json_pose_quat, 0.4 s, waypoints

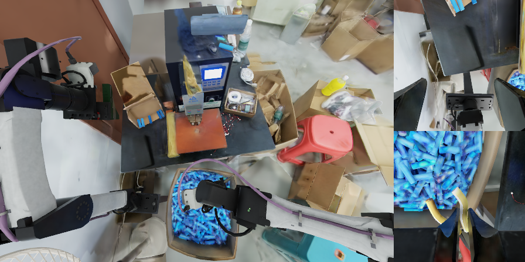R 81 -29 110, 15 45 -88, 94 20 27, 10. L 273 346 315, 47 2 -88, 2 -100 -1, 87. Camera 56 10 728, 39 5 -92, 6 -100 -3
{"right": {"position": [0.081, -0.029, 0.110], "rotation": [0.078, -0.590, -0.769, -0.232], "gripper": 0.010}, "left": {"position": [0.273, 0.346, 0.315], "rotation": [0.007, -0.970, -0.010, -0.243], "gripper": 0.087}}

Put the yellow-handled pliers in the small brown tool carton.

{"right": {"position": [0.133, -0.092, 0.136], "rotation": [0.064, -0.806, -0.570, -0.146], "gripper": 0.000}}
